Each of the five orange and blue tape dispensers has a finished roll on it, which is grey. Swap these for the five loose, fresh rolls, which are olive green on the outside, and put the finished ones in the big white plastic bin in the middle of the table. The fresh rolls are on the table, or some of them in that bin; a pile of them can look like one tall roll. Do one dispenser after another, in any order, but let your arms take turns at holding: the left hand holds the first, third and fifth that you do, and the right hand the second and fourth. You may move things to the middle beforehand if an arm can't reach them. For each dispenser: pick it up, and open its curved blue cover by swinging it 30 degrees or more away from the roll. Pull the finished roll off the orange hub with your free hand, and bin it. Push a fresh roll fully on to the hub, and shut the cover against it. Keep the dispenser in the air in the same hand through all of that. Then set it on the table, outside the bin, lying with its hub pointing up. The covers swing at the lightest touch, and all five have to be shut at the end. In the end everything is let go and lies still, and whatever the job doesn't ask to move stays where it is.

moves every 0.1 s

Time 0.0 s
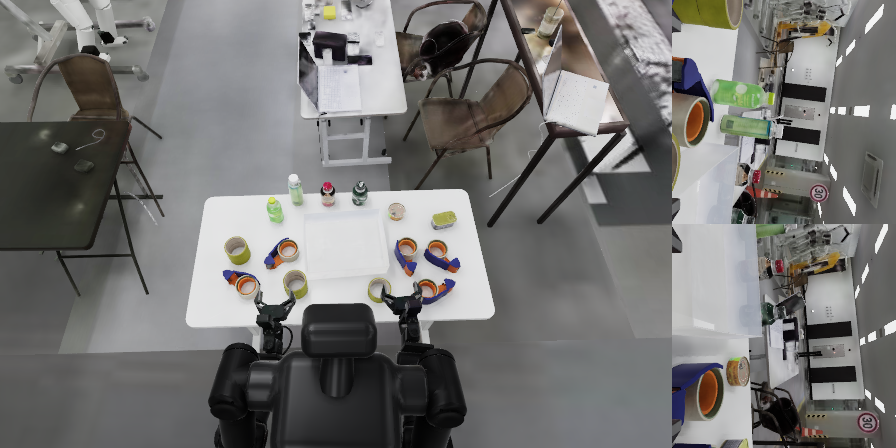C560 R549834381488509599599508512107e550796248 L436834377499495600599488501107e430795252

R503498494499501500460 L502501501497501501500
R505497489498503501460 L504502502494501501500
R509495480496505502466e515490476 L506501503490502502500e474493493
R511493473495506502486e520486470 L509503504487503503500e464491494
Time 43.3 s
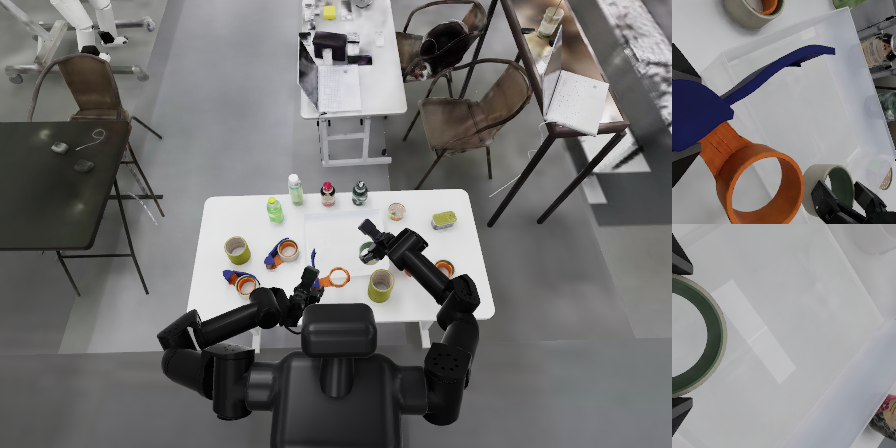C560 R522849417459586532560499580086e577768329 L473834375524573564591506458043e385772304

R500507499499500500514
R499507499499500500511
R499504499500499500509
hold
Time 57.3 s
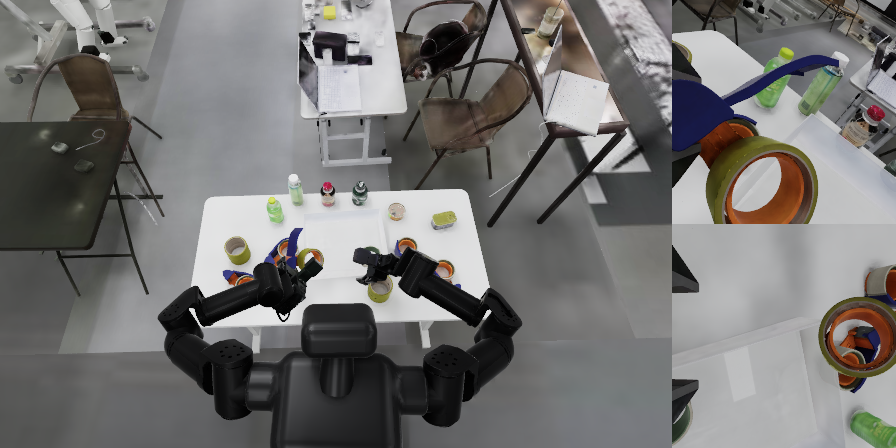C560 R513825385446581523521486597065e601764313 L448815389484558580563568463043e387764317

R526509505498506501500 L480494503505488502490
R526509505498506501500 L480499499505485499490e503516486
R526509506498506501500 L480502496505483496490e513539468
R526509506498506501500 L481507492503483494490
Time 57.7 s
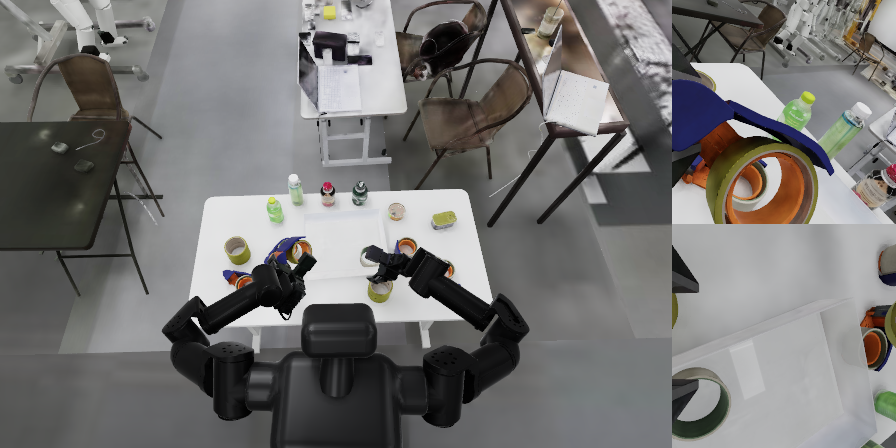C560 R525830388448581526530489595065e604764309 L439811391465550579569571486043e390773310

R526509506498506500500e504503490 L481514487500484492490
R526509506498505500500e504503490 L486521481496489487490e503519465
R525509505498505501500 L488521482495494486490
R527509506498506501500 L487522481493498485490
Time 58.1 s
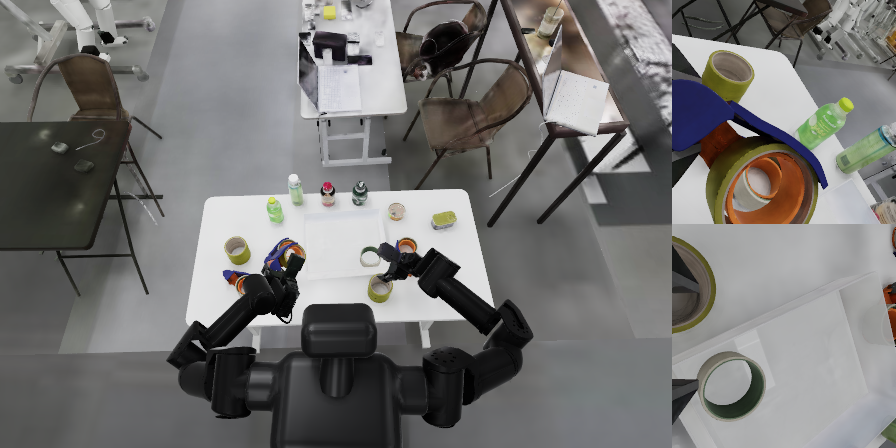C560 R534833390449582527536491593065e606764306 L434817385464558573581558494043e393782298

R526508506498506501500 L487524480492500484490
R526508506498506501500 L485524479492500484490e476487469
R526508505498506501500 L486525478492500484490e477485469
R526509505498506501500 L486526478492500484490
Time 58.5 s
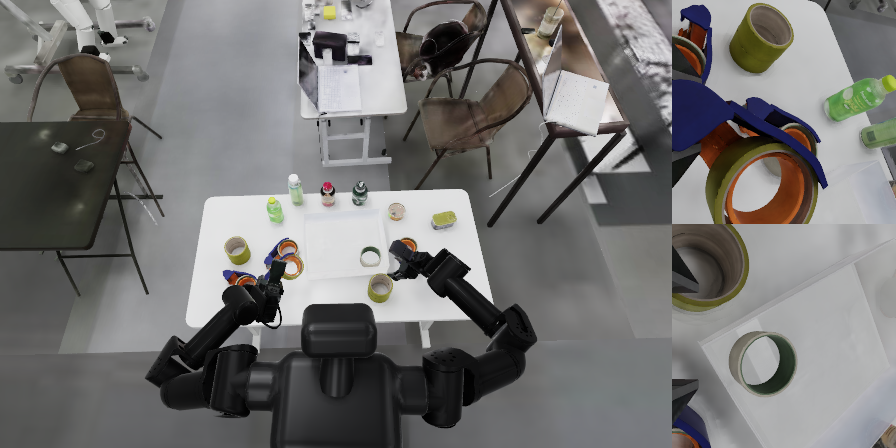C560 R546837393452582530545494589065e608764304 L431828377485574565594530488043e383776285

R526509506498506501500 L485526478491501485490
R526508506498506501500 L485526478491500485490
R526508506498505501500 L485527479492500486490
R525508505498505501500 L488530482494500489490
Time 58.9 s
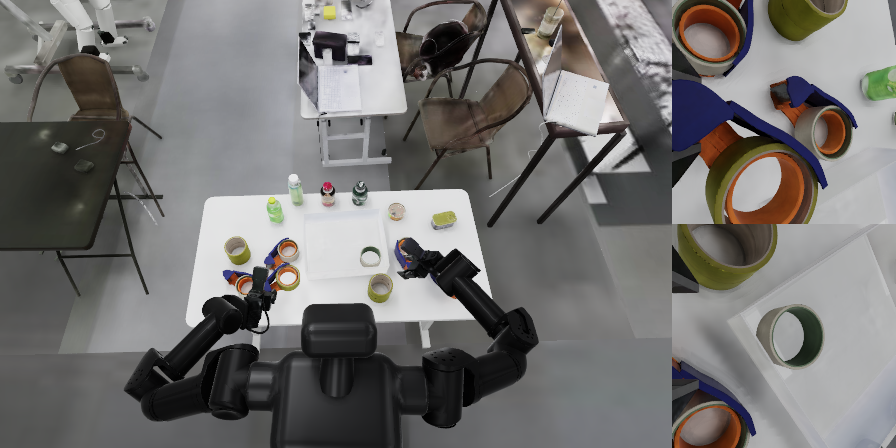C560 R557841396453583531552497585065e608764303 L427838370504582557599506484043e376768277

R523507505499505501500 L490530487495500493490
R515504504499504501500 L494521491496500496490
R511503502499503501500 L497516496
R508502502 L499515498
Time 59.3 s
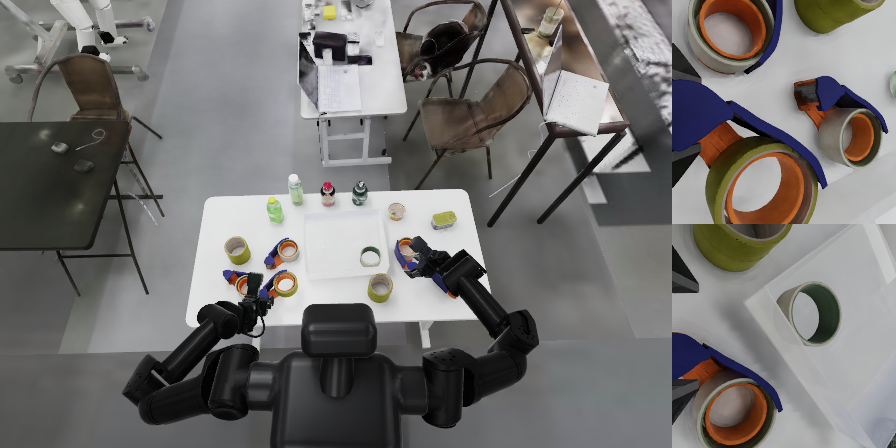C560 R564844397455583533557499582065e608764303 L425847367508584554599501484043e375767274

R507502502500502501500 L501515498
R506501502 L501511500
R505501502 L501509500
R504501502499501501500 L501507501
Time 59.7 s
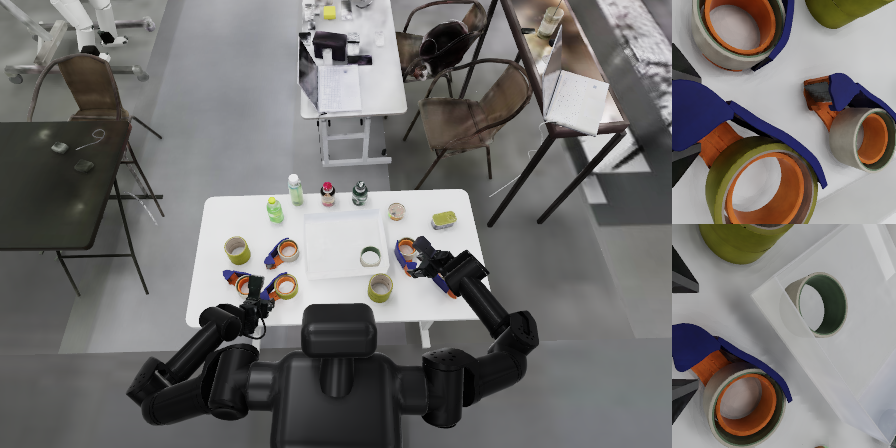C560 R567845398455583533559499581065e608764303 L425851366508584554599501484043e377769274

R503500502 L501507500
R503499503 L501507501
R503499503500501501500 L502508500
R501499502 L502505500
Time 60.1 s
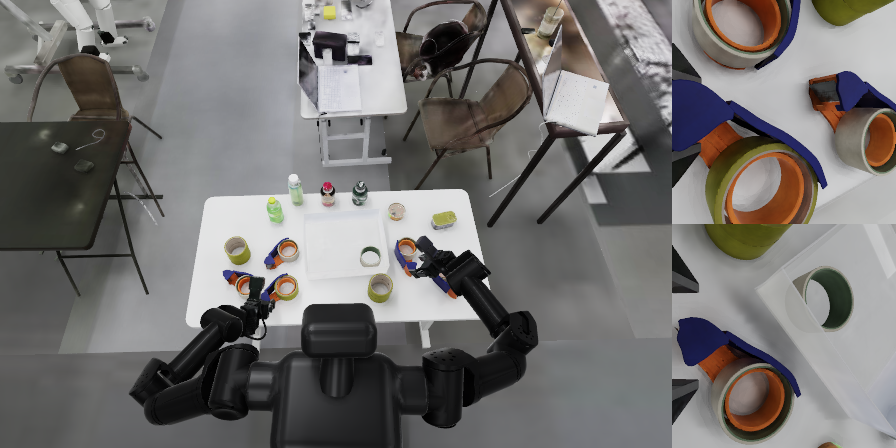C560 R568846398455583533560500580065e608764303 L425854366508584554599501484043e378771274

R499498502 L501502500
R499498502 L501500501
R499497502
R498497501
R498497501
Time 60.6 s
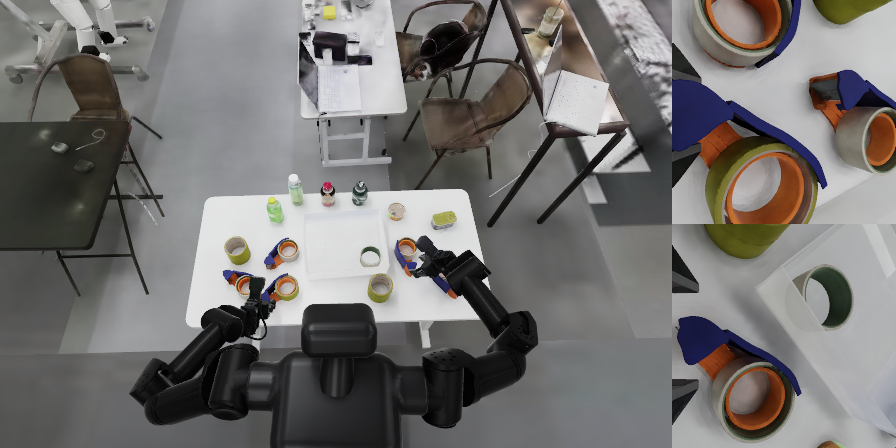C560 R568846398455583533560500580065e608764303 L425854366508584554599501484043e378771274

R498498501
R499498501
hold
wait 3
R499507501
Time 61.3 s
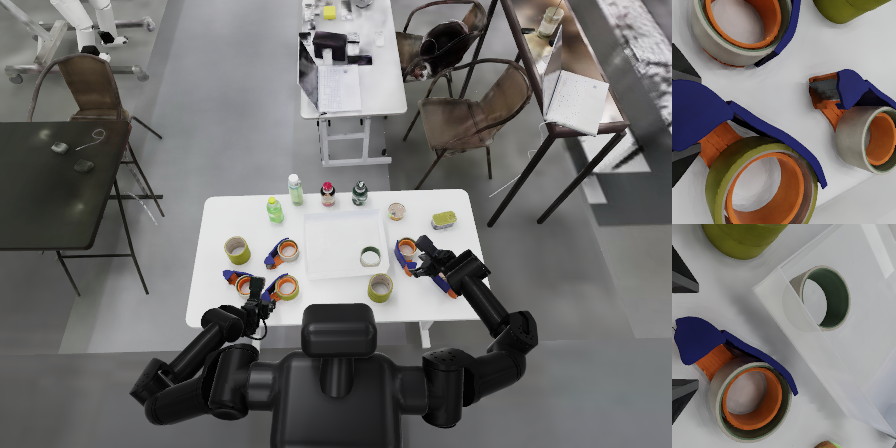C560 R568845399455583533560500580065e607764303 L425854367508584554599500484043e378771274

R499514502
R498523502 L500505500
R498528501 L500509500
R497529501 L500512500
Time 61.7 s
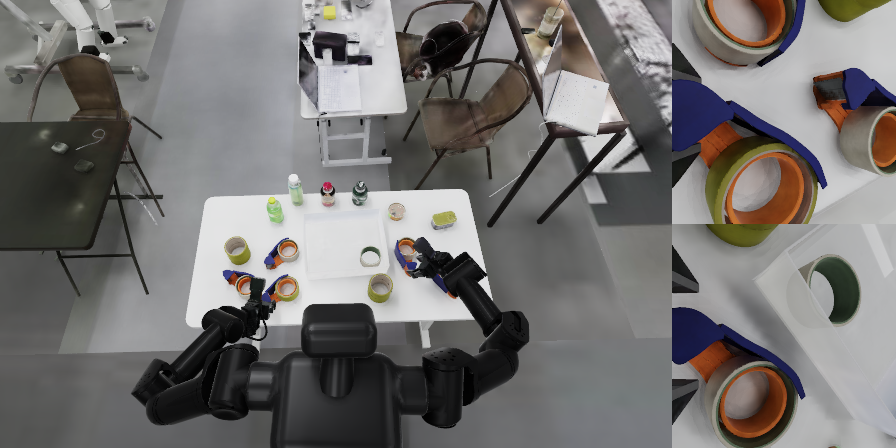C560 R567853401455582534560500580065e604768305 L425857366508584554599501484043e379772274

R498528501 L500512501
R498520500 L501509500
R499512499 L501505500
R500505500500499499460 L501502501501500499522
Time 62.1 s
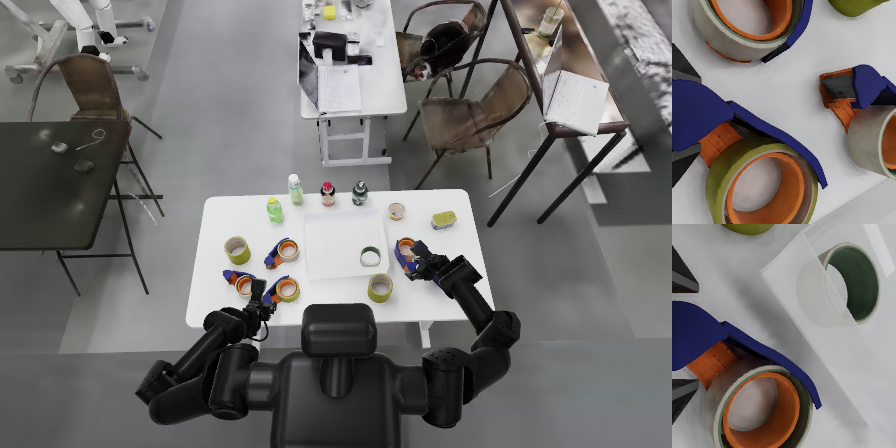C560 R566860401455583534560500580059e600771307 L425860367509584554599500484044e380773274

R500503499500499499460 L500501500500500500522
R500502499500500499460 L499501499500500500520
R501502499500500500460 L500501499500500500506
R501502499500500500460 L499501498
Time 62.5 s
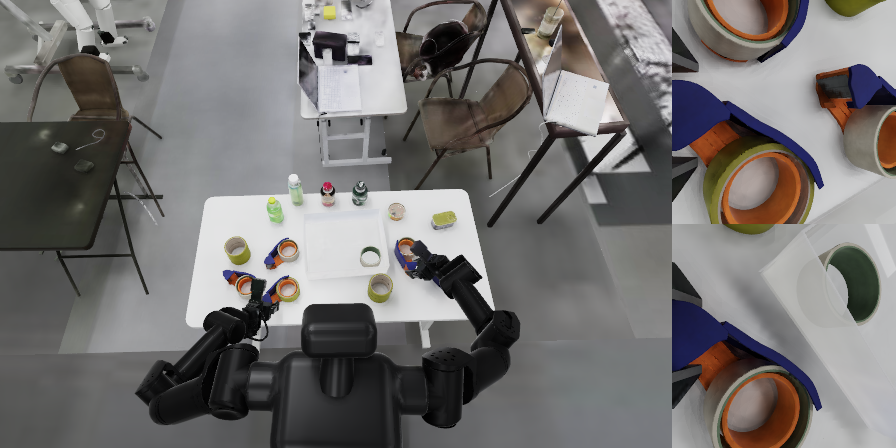C560 R566860401455583534559500580044e600771307 L425860367509583555599500484064e380773274

R501502498499500500460 L499501498
R500502498 L500501498
R500497499 L499495498
R500491499 L499489497
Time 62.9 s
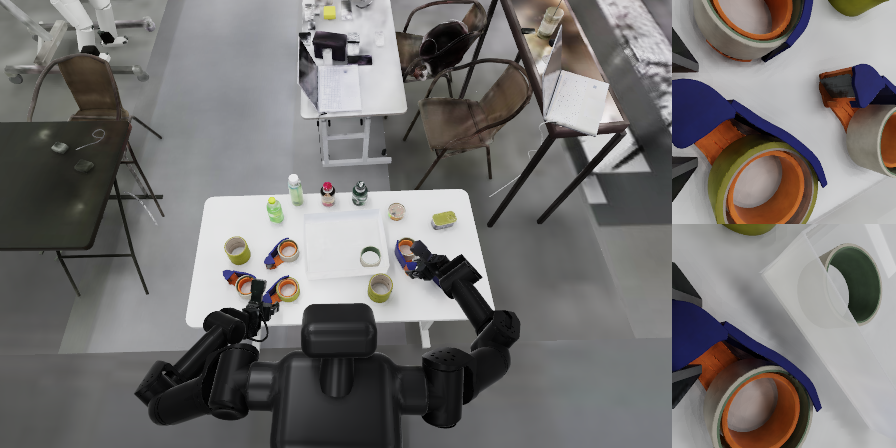C560 R566859401455583533559500580044e600770307 L425859366509583554599500484064e379772273

R499482499501500498490 L498478496500500500540
R498475501503500497490 L498471494500500500540
R494471501506500495490 L501470495501502501532
R493471499508500493490 L505471496501504501514
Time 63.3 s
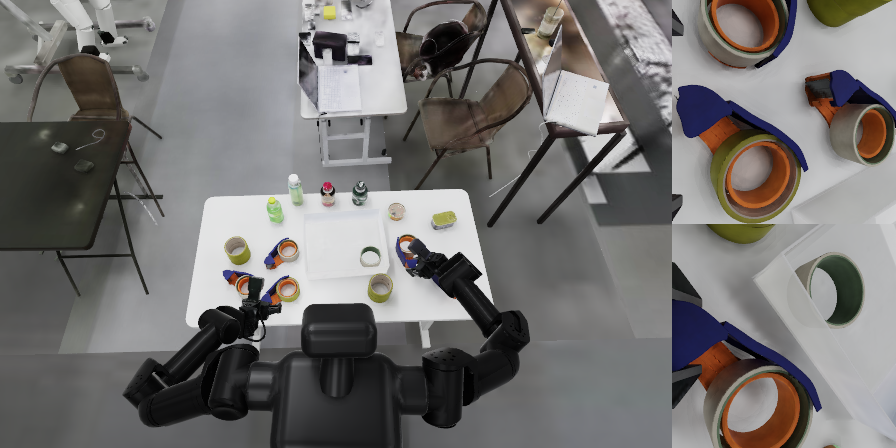C560 R565850400461584538560492580044e605767304 L426848364510583554598500483105e375767273

R489471497510499491490 L515475499501508500500
R488472496511499489490 L521479503502511501500
R486472495512499488490 L527481506503513501500
R486473496512499488490 L531482508504515500500
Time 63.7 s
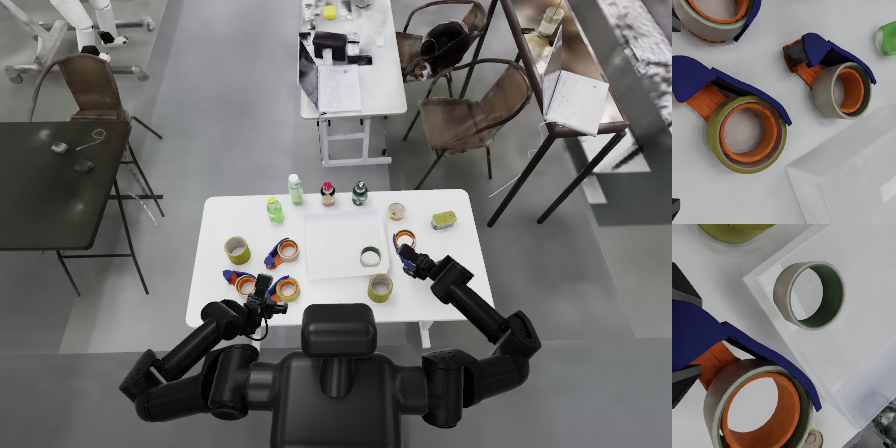C560 R561840399475582551556469577044e609764300 L435841364518583554594501467107e374765277

R485473496512499488490 L533482509504516500500
R485473496512499488490e499505495 L532482508504515500500
R484474495511498488490e497507497 L533482509504515500500
R483474495511499489490 L534483509503515500500
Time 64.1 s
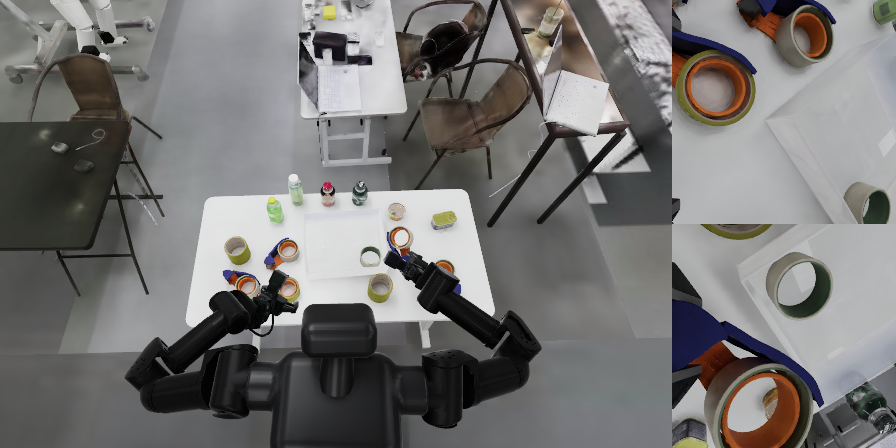C560 R557829397490575565548446569044e609766298 L448835366529581551585504447107e375767284

R482475494511499491490 L534481510504515500500
R480479492510499493490 L534480510505515500500
R478486489508499499490 L534481509504515500500
R475491486506499504490 L535481509503515499500
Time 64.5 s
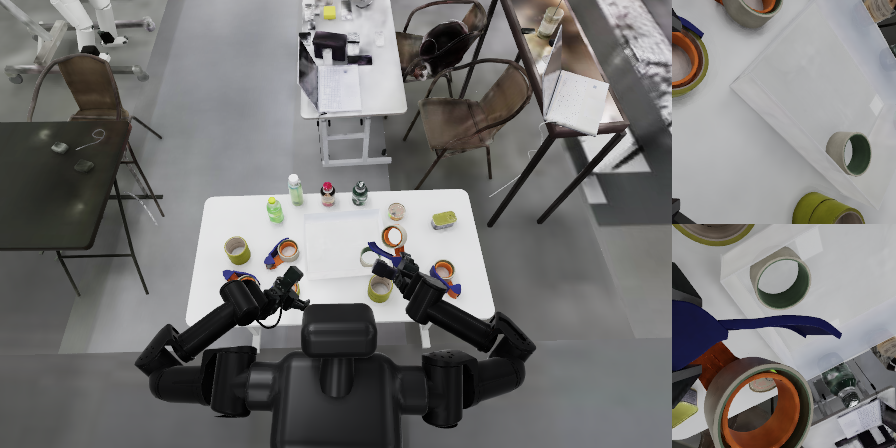C560 R550822394495567574543435562044e607768298 L459830369538579547573506432107e378769291

R476496484505500507490 L534481509504515499500
R474498483504500510490 L534481509504515500500
R474502481501498510490 L534482508504516500500
R475504481499496509490 L534481509504516500500
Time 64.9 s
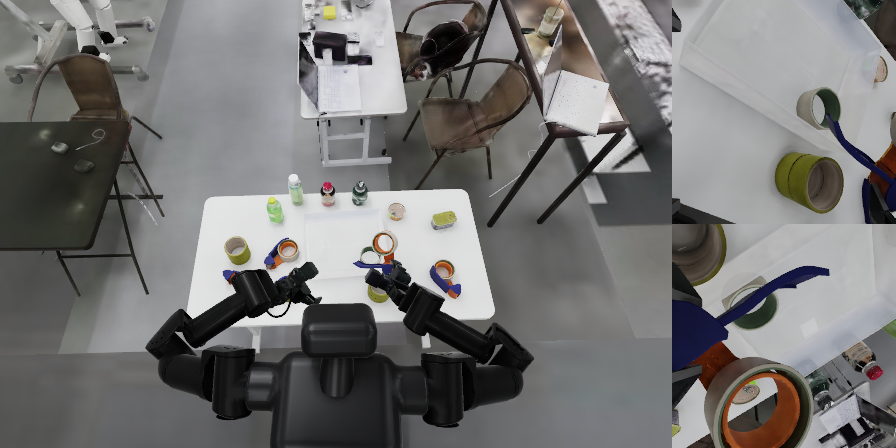C560 R539822386485563576550438560044e606772291 L474823371549578539553509416107e383770303

R477507481496494508490 L532482509504515500500
R479509481494492507490 L533481509504515500500
R481511481492491505490 L533482508504515500500
R480514480490490504490 L533482508504515500500
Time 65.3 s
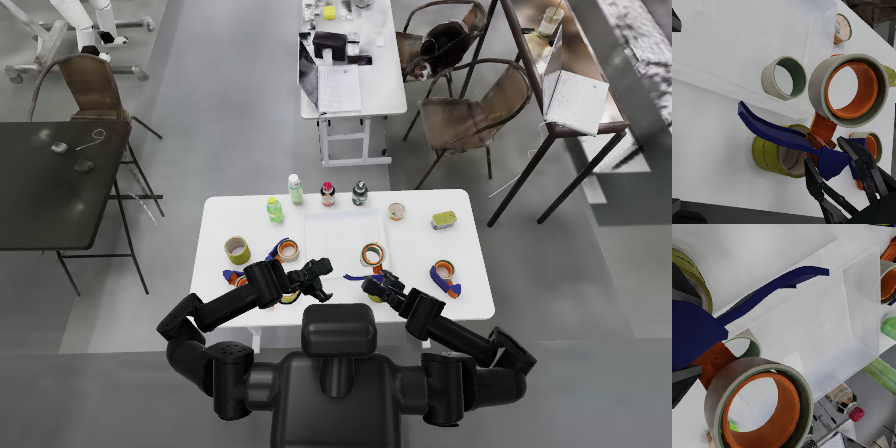C560 R529827377470569566548451573044e608772289 L487817374557576531533513407107e388768314

R479512482490489504490 L533484508504515500500
R481512483490489504490 L532484509504515500500
R482512484490489504490 L528493508504514501500
R485511486491490504490 L522501508504513501500
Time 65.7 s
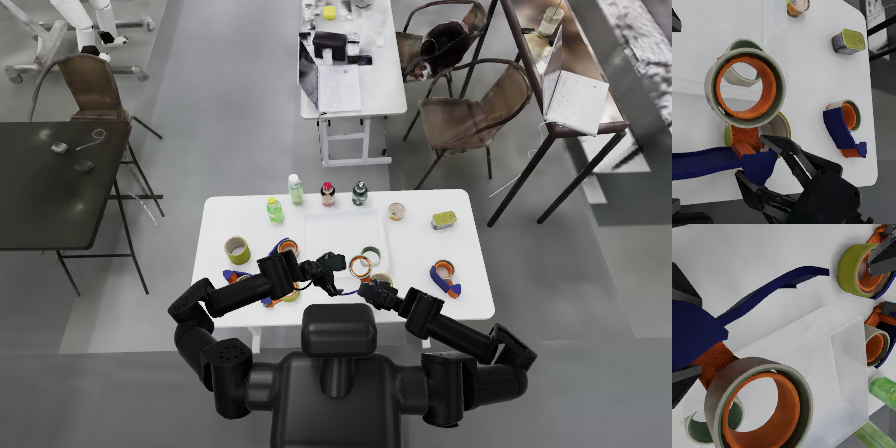C560 R521832368456576548537466587044e608770291 L499814376562575522513518402107e394765324

R490506492495494502490 L514504504502509500500
R493505494496496501490 L509507504501507500500
R491505493495495502490 L508511503501507501500
R492504495496496502490 L506512503501506501500
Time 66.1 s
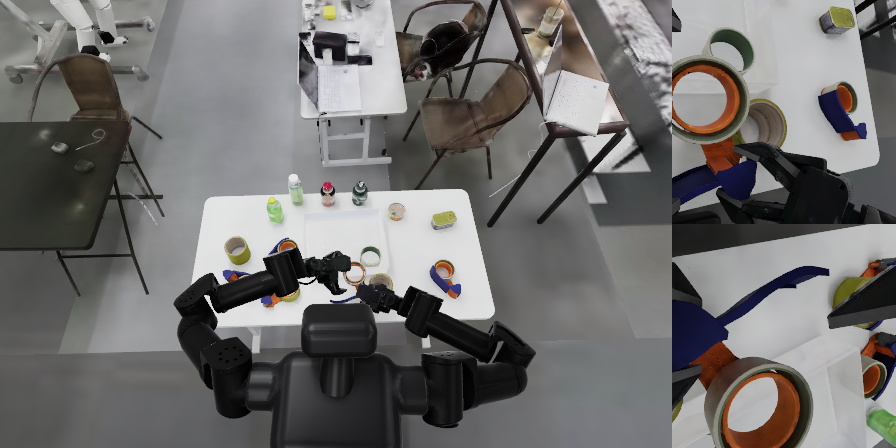C560 R518835365451578539531474591044e608770293 L503817378564575516502519402107e396764327

R494503496498497502490 L505508502501505500500
R494502497498497502490 L504506502501503500500
R496502497498497501490 L504506502501503500500
R496501499499498501490 L504506501501504500500
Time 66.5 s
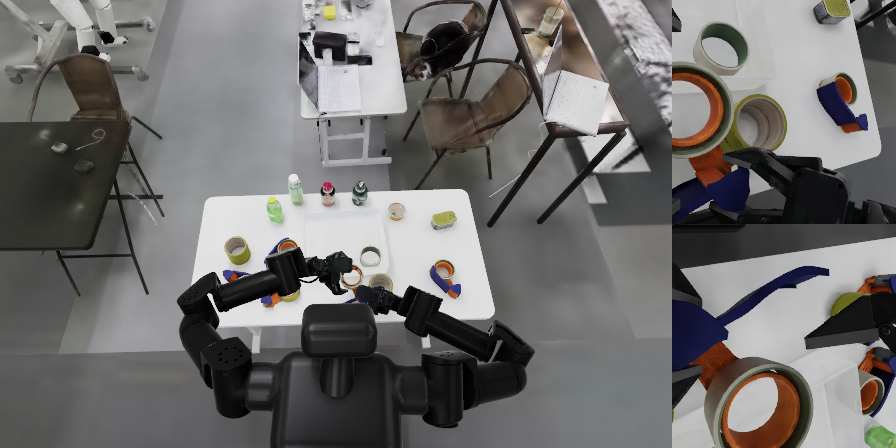C560 R516837362448578534528478593044e608770294 L505820378564575513496520402107e398764328

R495501499499498501490 L503506501500503500500
R495501498498498501490 L503506501500503500500
R497500500 L502504502
hold
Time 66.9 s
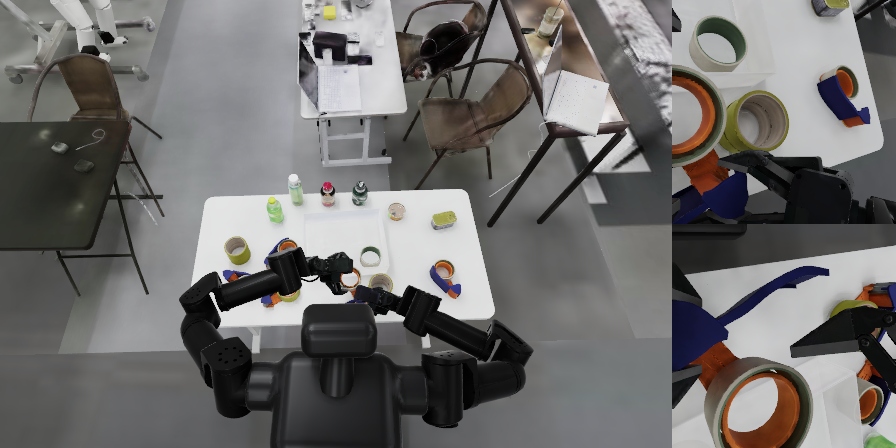C560 R514837362447579532526480594044e607770294 L505822379565575511493520402107e399764329

hold
R499498501
R499498501
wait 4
L502506500
L504513501
L506519501
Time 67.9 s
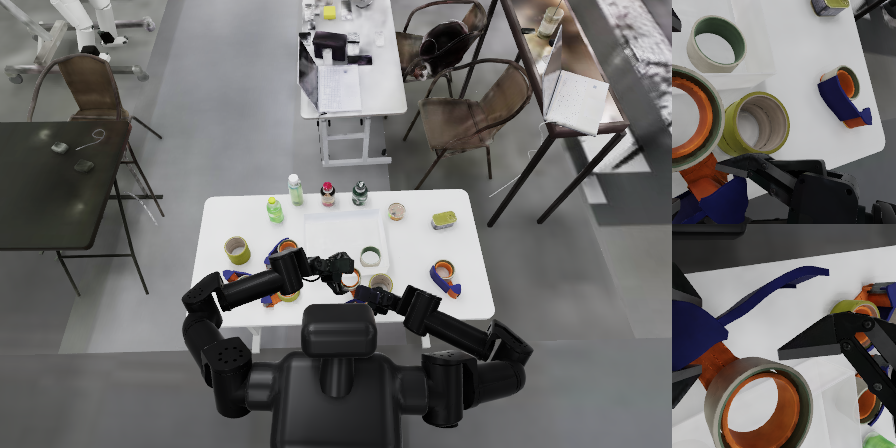C560 R514837362447579532526480594044e607770294 L507825380565575512493521403107e400765329

L507522501
L505517501
L503511500
L501505500500501500460
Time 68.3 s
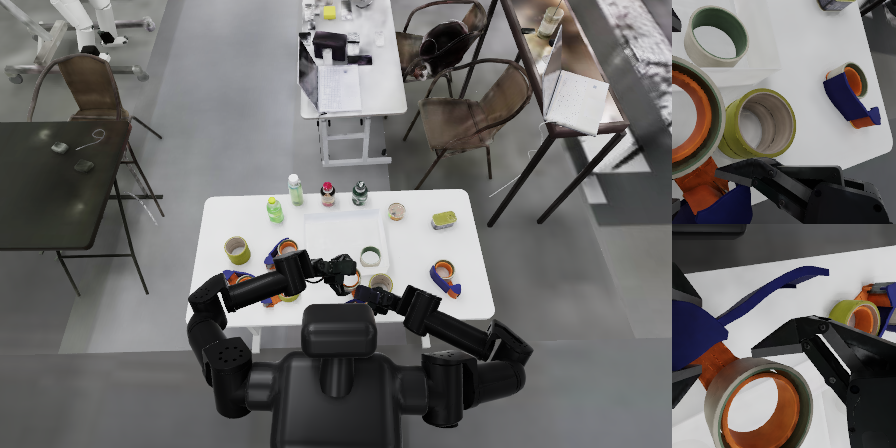C560 R514837362447579532526480594044e607770294 L508831380565575511493521403104e403767329

L501502499500501500460
L500501499500500501460
L500500500500500500460
L500500500500500500460
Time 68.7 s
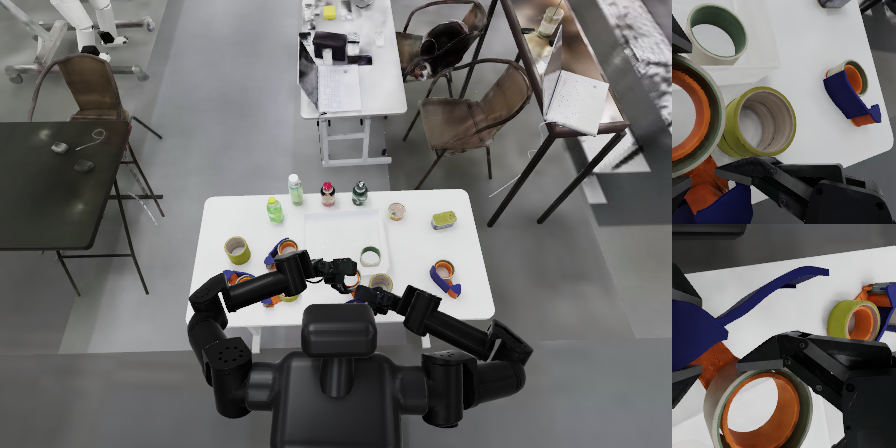C560 R514837362447579532526480594044e607770294 L509831380565575511492521403087e403767329

L500500500500500500460
L500495498
L499489497
L500478496
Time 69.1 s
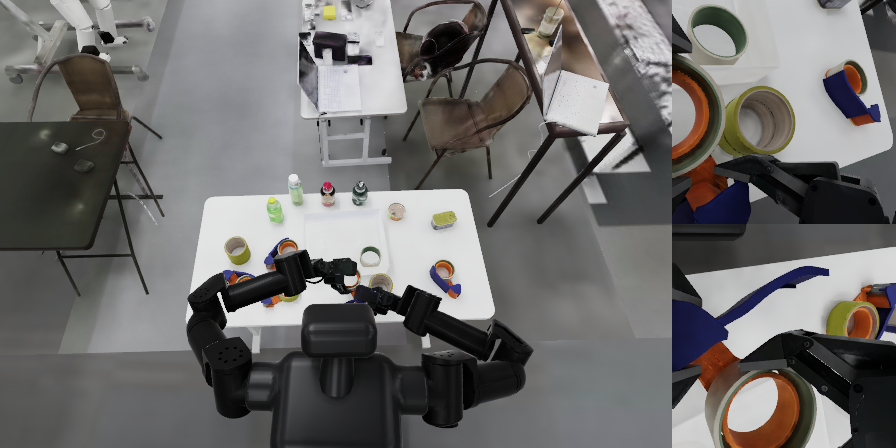C560 R514837361446579531526480595044e607770294 L508829379564576511492521402087e402766329

L501471495
L499469498500499500490
L497469501499498500490
L492473510499495500490
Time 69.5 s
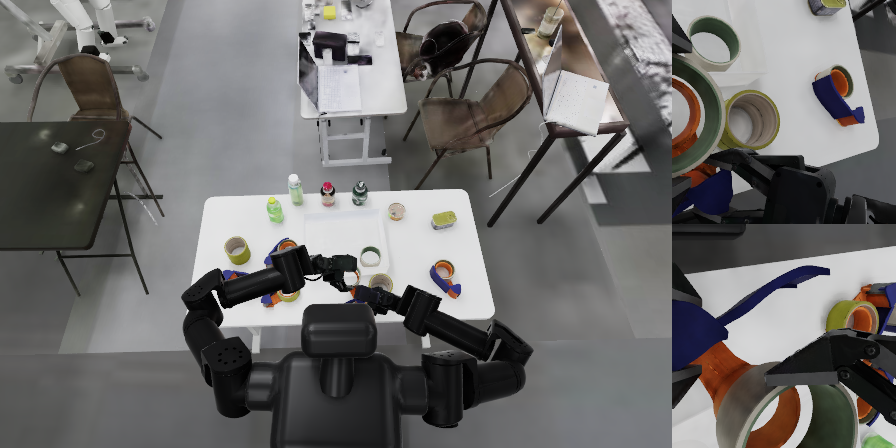C560 R514837362447578531526480594044e607770294 L507818378564576511494519402087e400763331

L487478519499492500490
L483485525498491501490
L481490529497490501490
L479495531497489501490
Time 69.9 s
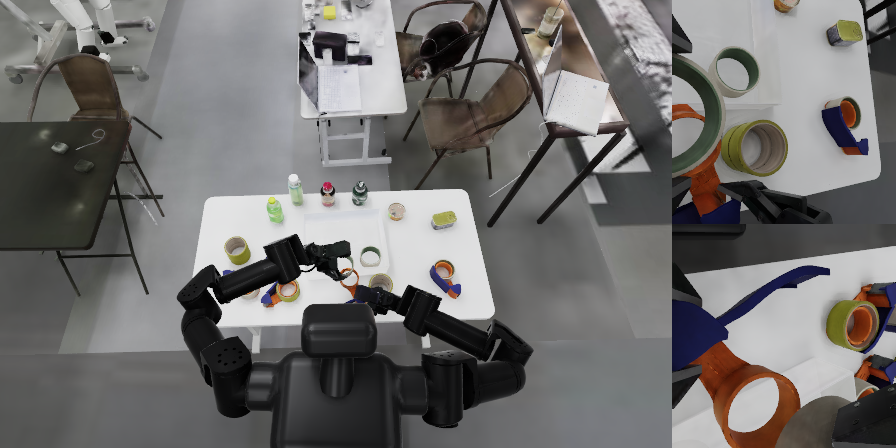C560 R514837362447578532526480594044e607770294 L500813387561578516507515401087e399760332

L479497531497489501490
L478498531496489502490
L479497532497489502490e506501503
L481497531497489501490e507502503
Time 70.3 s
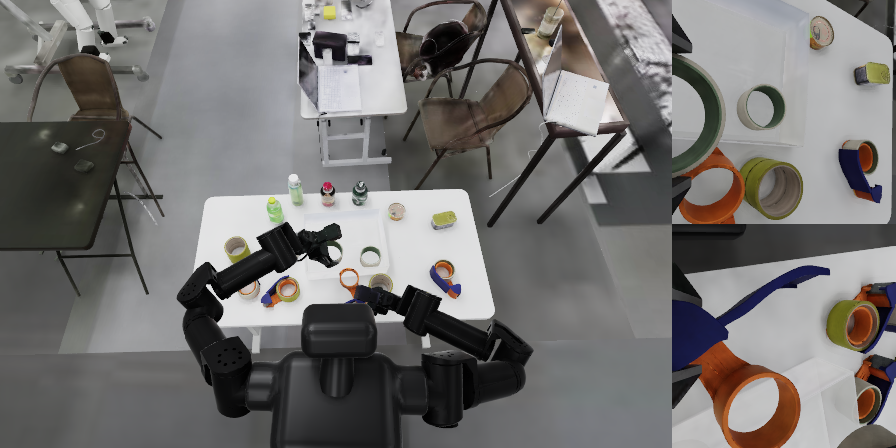C560 R514837362447578532526480594044e607770294 L492812398556580521520511403087e400760333

L482500528496489500490
L483505525496489501490
L485507524497489501490
L489516519497490501490
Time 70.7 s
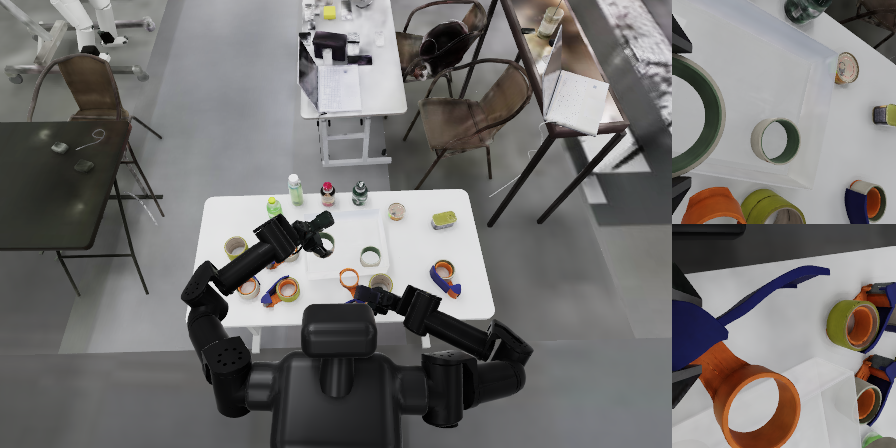C560 R514837362447578532526480594044e607770294 L484815410550582525537506407087e404761334

L490524515496490501490
L493531510495490501490
L494533509496490501490
L496534506496492501490
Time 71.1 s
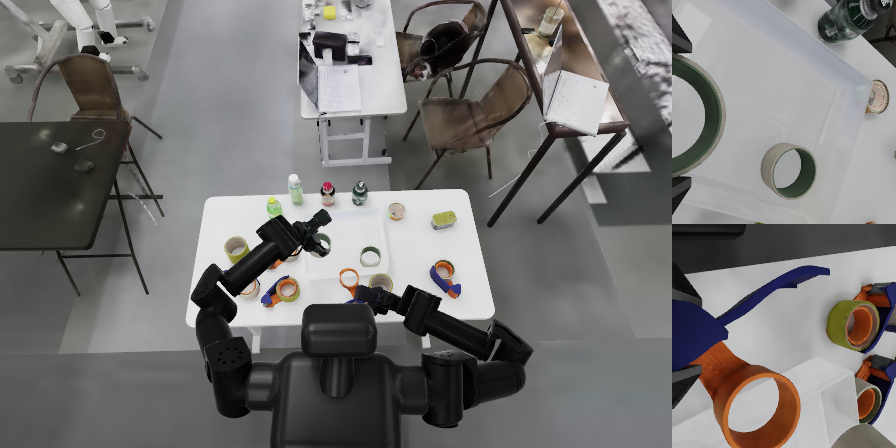C560 R514837362447578532526480594044e607770294 L480828415545585528550502413087e409764335

L497534505497493501490
L499533503499496500490
L501531500
L499524498
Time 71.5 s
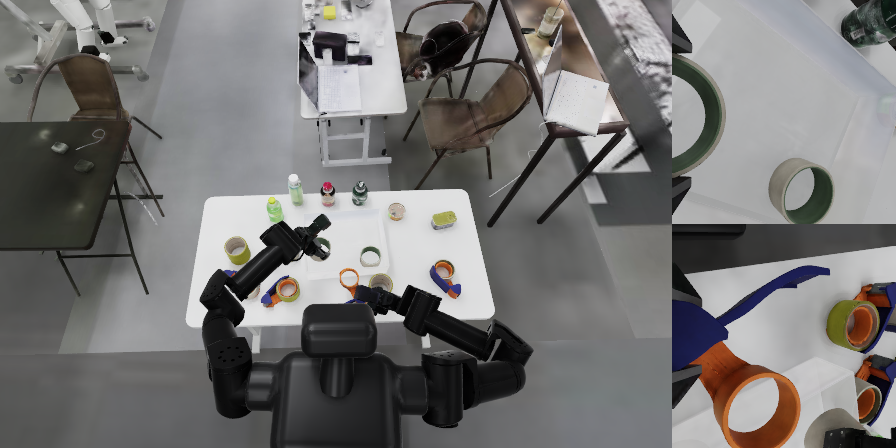C560 R514837362447578532526480594044e607770294 L479840416543585529554501416087e413768334

L500519498
L501516499
L501516498
L501513499
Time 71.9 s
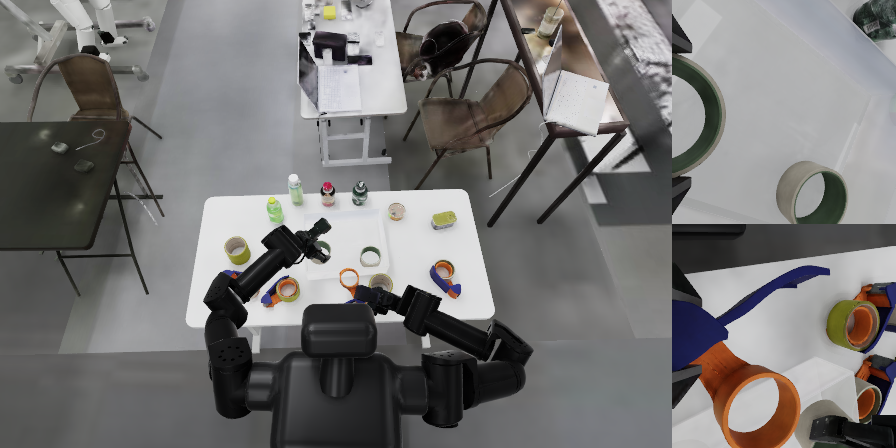C560 R514837362447578532526480594044e607770294 L479846416543585529554501416087e415770333

L500510499
L501506499
L501506499
L501507499
